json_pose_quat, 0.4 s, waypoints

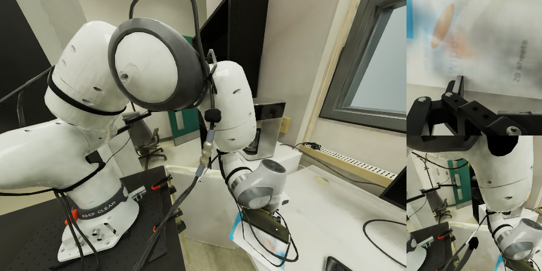R 523 -198 50, -2 1 -100, -58 82 2, 88. Camera 224 -382 642, 34 84 -42, 91 -40 -7
{"arm": {"position": [0.523, -0.198, 0.050], "rotation": [0.007, 0.302, -0.953, -0.006], "gripper": 0.088}}

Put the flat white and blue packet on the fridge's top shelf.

{"arm": {"position": [0.520, -0.205, 0.046], "rotation": [0.000, 0.320, -0.948, 0.000]}}
